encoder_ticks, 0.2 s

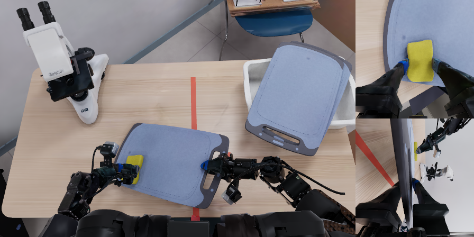R joints 8 44 -44 85 -65 -8 43, 213 -30 139, 16 90 -41, 16 39 91, 7. L joints 12 -46 13 83 -63 -17 36, 235 208 65, 41 -44 -80, -21 -90 39, 51. Camera -3 1 994, 40 5 -91, -1 -100 -6
2138,2553,1542,3012,1310,1954,2532,7,2187,1523,2197,2995,1337,1853,2463,51

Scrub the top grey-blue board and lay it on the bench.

2138,2553,1542,3012,1310,1954,2532,0,2235,1522,2208,3099,1356,1882,2466,10
